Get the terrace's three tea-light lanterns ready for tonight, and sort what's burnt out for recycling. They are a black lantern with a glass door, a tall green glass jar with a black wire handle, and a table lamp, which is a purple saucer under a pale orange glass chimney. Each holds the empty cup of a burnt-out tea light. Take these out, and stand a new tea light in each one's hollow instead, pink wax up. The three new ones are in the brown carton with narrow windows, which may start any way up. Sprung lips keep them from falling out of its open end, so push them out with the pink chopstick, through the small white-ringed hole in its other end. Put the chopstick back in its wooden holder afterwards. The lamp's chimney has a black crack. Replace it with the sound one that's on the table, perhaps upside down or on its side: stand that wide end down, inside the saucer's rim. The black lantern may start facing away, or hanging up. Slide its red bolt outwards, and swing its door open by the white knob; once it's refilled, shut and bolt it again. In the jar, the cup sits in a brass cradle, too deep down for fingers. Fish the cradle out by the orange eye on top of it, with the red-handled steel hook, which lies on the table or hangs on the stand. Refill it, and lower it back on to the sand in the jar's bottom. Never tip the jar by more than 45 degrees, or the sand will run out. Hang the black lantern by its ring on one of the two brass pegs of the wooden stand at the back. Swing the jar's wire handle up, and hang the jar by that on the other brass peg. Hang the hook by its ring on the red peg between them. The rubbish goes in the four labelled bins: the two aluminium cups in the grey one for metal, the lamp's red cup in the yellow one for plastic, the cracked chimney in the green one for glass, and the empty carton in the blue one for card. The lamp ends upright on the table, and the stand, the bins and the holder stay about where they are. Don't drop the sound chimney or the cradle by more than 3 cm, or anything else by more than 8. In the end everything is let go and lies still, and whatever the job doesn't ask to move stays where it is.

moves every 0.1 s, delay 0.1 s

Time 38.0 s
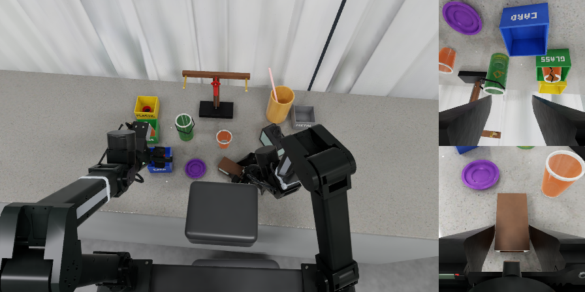C563 R511724344441570540554498584056 L452692347516577562401511512047

R501504498 L521513501485483495500
R501504498 L521514501484483495500
R501502498 L521514500484483495500
R509493494 L521514499485483495518
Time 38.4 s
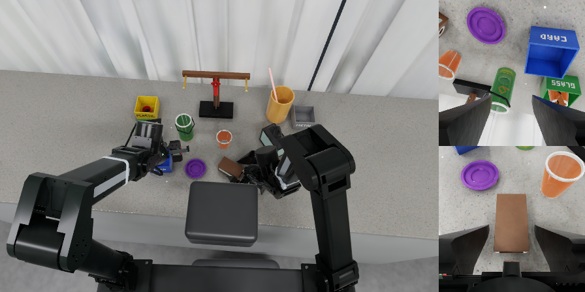C563 R511725345441570540554498584065 L461697348512586549402518492047

R518484490 L521515499485484496518
R522477489 L521515499484484496510
R520477488 L521514499484484496500
R513475496504495496500 L521514498484484496500
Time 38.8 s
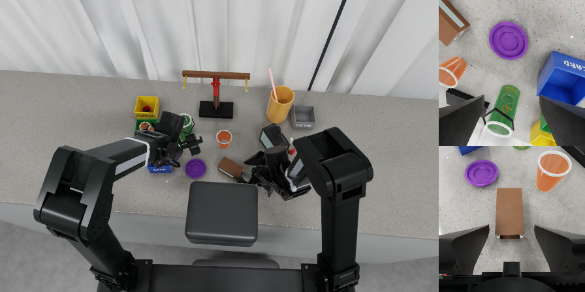C563 R517719341441570540555499583065 L471702349511593534407521470065

R509472507509491492500 L523514498484485496500
R507468514512488490500 L523515497484485496500
R509468515513487489500 L523515497484485496500
R509467515514486488500 L522515497483484497500
